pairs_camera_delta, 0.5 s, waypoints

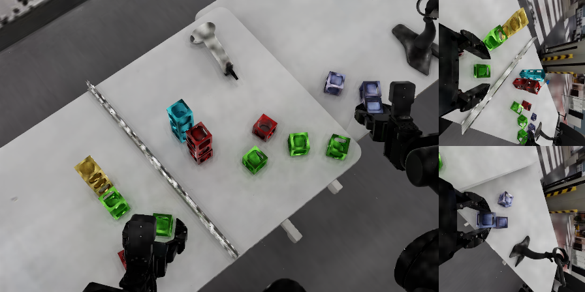R 405 -99 1286, -1 -40 92, 100 -1 0, 45. L -136 173 1107, 8 -40 91, 99 10 -4, 73. Camera 1167, 0 -36 -93

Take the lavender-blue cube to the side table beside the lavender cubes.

R: position x=+1 y=+2 z=+22 rotation rx=-0.7 ry=+0.0 rz=+0.5 grip=-45 | L: position x=+0 y=+13 z=+33 rotation rx=-0.2 ry=-0.6 rz=-0.3 grip=-1
